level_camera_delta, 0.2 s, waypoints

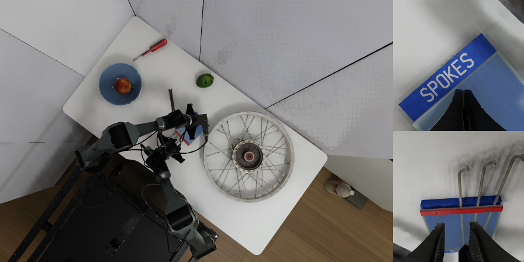R -88 1299 8, 30 91 28, -65 -2 76, 19. L 6 1341 109, 34 94 2, 7 0 -100, 0. Camera 1371, 0 100 5, 100 0 0

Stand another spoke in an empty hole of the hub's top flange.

R494499504499495495499 L496515496499501504500
